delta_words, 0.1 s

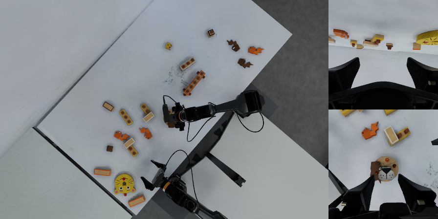R 54 1232 9, -26 97 -4, -16 0 99, 62. L -91 1249 -276, -74 46 49, -52 8 -85, 100. Camera 1340, 0 100 4, 100 0 0

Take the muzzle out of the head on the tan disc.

R left 2 down 11 tipaway 0 close 1
